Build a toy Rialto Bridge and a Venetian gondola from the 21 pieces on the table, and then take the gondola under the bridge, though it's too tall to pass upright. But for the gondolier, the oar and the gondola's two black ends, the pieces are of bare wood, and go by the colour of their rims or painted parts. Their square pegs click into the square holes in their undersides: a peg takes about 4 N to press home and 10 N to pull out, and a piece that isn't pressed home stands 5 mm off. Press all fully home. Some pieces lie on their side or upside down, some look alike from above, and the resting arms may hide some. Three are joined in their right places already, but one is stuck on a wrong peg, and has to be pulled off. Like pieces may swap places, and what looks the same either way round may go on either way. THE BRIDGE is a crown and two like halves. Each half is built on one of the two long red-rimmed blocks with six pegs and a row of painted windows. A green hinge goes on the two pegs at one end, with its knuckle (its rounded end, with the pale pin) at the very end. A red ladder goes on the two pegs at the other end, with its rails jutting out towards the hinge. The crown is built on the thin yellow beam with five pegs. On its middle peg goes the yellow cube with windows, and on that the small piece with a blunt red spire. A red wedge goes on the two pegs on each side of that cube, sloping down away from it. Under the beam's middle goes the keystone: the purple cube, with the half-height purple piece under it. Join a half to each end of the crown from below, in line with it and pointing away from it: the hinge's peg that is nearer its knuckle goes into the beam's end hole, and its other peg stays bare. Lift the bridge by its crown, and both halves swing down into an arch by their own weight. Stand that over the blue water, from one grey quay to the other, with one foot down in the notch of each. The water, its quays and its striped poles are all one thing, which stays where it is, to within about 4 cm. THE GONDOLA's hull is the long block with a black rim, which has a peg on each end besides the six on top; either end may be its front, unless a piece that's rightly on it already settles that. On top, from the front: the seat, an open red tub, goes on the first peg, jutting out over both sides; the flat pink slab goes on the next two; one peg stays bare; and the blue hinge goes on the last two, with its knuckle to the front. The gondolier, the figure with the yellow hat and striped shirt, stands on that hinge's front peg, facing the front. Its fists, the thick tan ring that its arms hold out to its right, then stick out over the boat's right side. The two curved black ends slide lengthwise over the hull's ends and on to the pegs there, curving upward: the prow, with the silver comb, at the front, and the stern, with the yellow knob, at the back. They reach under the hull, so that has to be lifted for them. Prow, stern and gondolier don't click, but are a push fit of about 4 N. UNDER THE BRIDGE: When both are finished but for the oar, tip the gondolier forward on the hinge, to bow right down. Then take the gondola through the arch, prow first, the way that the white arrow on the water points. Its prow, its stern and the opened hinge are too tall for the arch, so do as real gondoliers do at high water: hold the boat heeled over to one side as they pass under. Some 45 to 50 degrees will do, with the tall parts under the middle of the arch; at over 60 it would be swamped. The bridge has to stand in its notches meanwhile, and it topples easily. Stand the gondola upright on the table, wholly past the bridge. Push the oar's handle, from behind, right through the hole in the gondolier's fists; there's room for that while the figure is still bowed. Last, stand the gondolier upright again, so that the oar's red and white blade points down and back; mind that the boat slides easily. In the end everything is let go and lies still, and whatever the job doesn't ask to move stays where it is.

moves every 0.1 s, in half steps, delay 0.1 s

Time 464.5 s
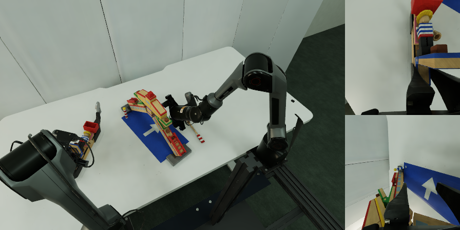C551 R493682404443561555538579452073 L409686344502591541599505484031

L522508498500504488490
L522506498501504489490
L520506497501504489490
L520506497501506489490
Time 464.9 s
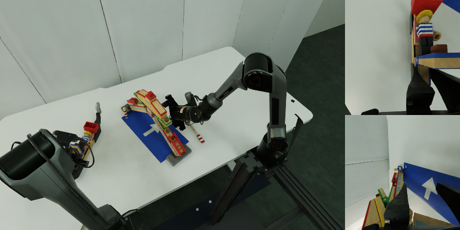C551 R493682404443561555538579452073 L409686344502591541599505484031

L521506495500504488490
L521506495500504488490
L523506496500504488490
L523504496500504488490
L523504496500504488490
L523504496500504488490
L523504496500504488490
L522504498500504488490
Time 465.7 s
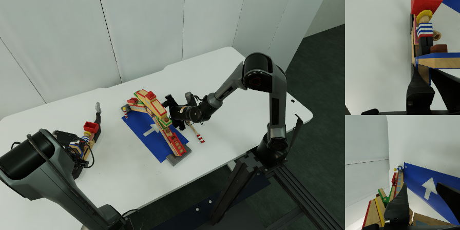C551 R493682404443561555538579452073 L409686344503591542599504484031

L518504496500504491490
L511504497498502495490
L508504498
L508504498
